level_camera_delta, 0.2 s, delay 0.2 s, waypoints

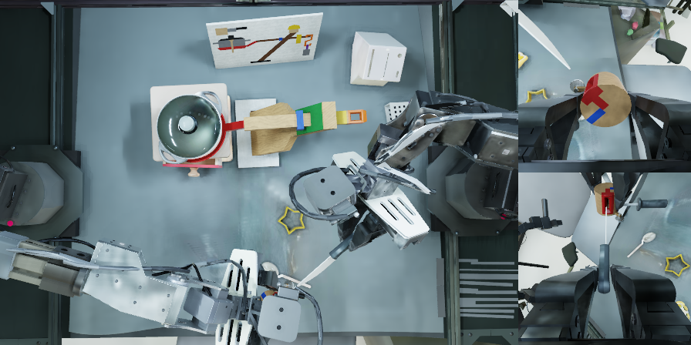R 139 559 -74, -24 65 -72, -43 59 68, 11. L 34 621 -184, 61 74 -27, -15 -22 -96, 44. Camera 848, 1 100 5, 100 -1 0

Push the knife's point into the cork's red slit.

R489504491499500500489 L500500500500501500456
